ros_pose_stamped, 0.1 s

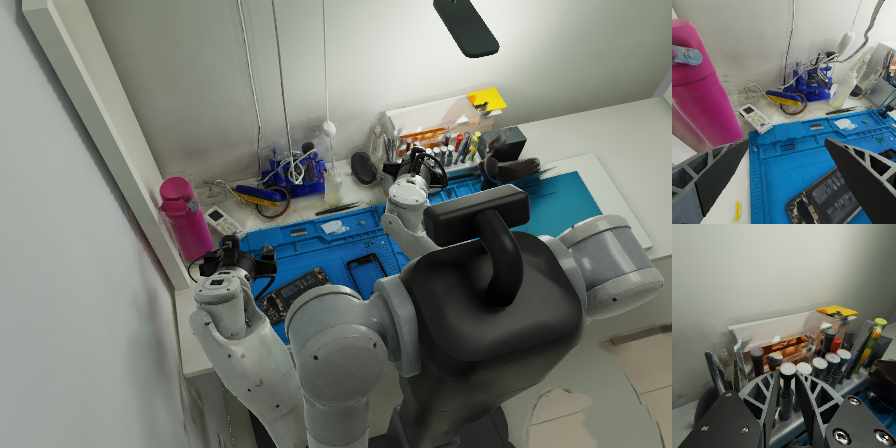R 504 -159 158, 80 -49 -35, -52 -85 0, 15. L 355 287 177, 77 -25 -58, -28 -96 5, 80. Camera -252 271 1168, 52 -15 -84, -28 -96 0
right_pose: {position: {x: 0.5040, y: -0.1592, z: 0.1579}, orientation: {x: 0.789, y: -0.224, z: 0.551, w: 0.154}}
right_gripper: {position: 0.0148}
left_pose: {position: {x: 0.3552, y: 0.2869, z: 0.1773}, orientation: {x: 0.882, y: -0.115, z: 0.448, w: 0.086}}
left_gripper: {position: 0.0796}

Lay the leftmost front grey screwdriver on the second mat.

right_pose: {position: {x: 0.5030, y: -0.1588, z: 0.1737}, orientation: {x: 0.788, y: -0.226, z: 0.552, w: 0.154}}
right_gripper: {position: 0.0000}
